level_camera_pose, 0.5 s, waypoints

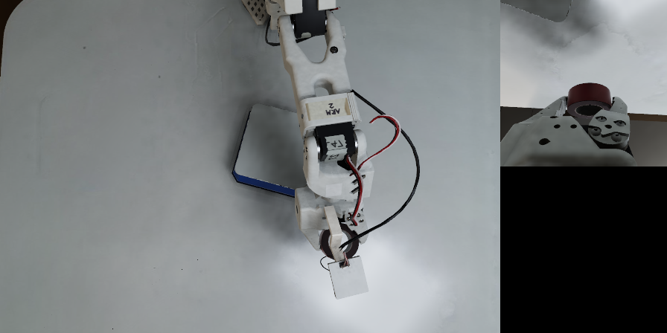R 87 488 -10, 7 81 -58, 99 1 13, 44. Camera 568, -2 99 16, 100 2 0
R522622248507581442599501513044

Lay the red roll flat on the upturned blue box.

R510622266500582443600501501000
